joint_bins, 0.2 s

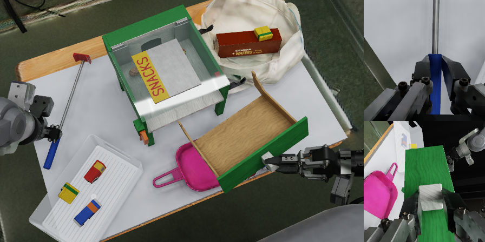R joints -37 -25 -53 127 -45 24 45, 243 -199 230, 43 85 -31, 27 21 94, 26. L joints -53 -61 126 -89 -121 21 0, 548 216 59, 25 -16 -95, -53 -85 1, 16. Camera 107 48 979, 36 -14 -92, -37 -93 0

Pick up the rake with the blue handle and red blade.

126 138 112 112 120 114 150 0 120 130 128 124 127 133 129 0
